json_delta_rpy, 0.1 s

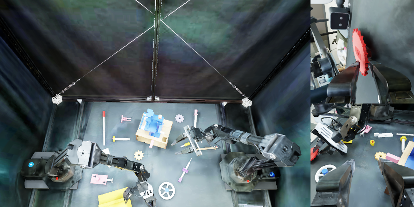R 77 -109 182, -35 90 -25, 93 36 -3, 39. L -183 -10 41, -79 -31 -54, 50 21 -84, 13. Camera -214 21 1231, 45 -3 -89, 0 -100 3

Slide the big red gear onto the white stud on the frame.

{"right": {"grip": 0.68}, "left": {"position": {"x": -1.6, "y": -0.3, "z": 1.7}, "rotation": {"roll": -0.3, "pitch": 0.4, "yaw": 0.0}, "grip": 0.21}}
